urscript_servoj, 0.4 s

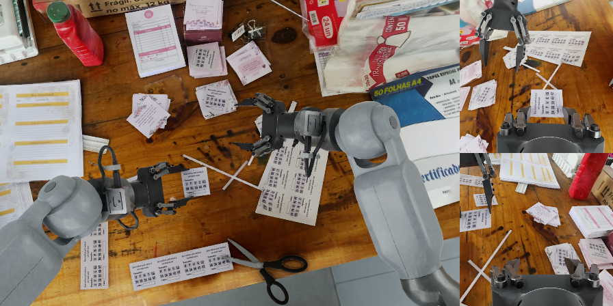R joints 122 -73 -154 99 -30 -14 -72, 488 -63 65, 36 65 -67, 93 -25 25, 76. L joints 22 -34 40 -104 -11 14 38, 389 59 66, 15 -66 -73, -97 6 -25, 54. Camera 168 20 1200, 23 -5 -97, -21 -98 0
servoj([2.1340, -1.2682, -2.6892, 1.7228, -0.5173, -0.2475, -1.2511]) # right
rq_move(38) # right
servoj([0.3918, -0.5917, 0.6916, -1.8228, -0.1972, 0.2396, 0.6615]) # left
rq_move(100) # left

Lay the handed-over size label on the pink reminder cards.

servoj([1.9384, -1.2393, -2.6899, 1.9166, -0.5527, -0.1281, -1.1622]) # right
rq_move(37) # right
servoj([0.3389, -0.7510, 0.6699, -1.7313, -0.0450, 0.1942, 0.6922]) # left
rq_move(118) # left
